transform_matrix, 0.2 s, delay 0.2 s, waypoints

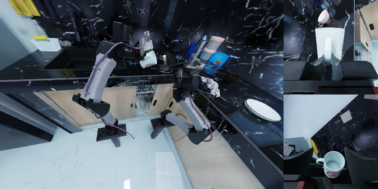R 182 -171 170, 64 10 76, 59 -70 -41, 84. L 248 -27 126, 37 -90 -23, -73 -13 -67, 13. Camera -260 122 335, 65 -23 -72, -22 -97 11
right matrix: -0.488 0.589 0.644 0.182 -0.708 -0.699 0.103 -0.171 0.510 -0.406 0.758 0.170; gripper: 0.084
left matrix: -0.576 -0.731 0.366 0.248 -0.411 -0.128 -0.903 -0.027 0.707 -0.670 -0.227 0.126; gripper: 0.013

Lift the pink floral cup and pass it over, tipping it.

right matrix: -0.454 0.160 0.877 0.253 -0.518 -0.848 -0.113 -0.218 0.725 -0.505 0.468 0.170; gripper: 0.063
left matrix: -0.601 -0.776 0.191 0.165 -0.402 0.088 -0.911 -0.029 0.691 -0.624 -0.365 0.106; gripper: 0.000
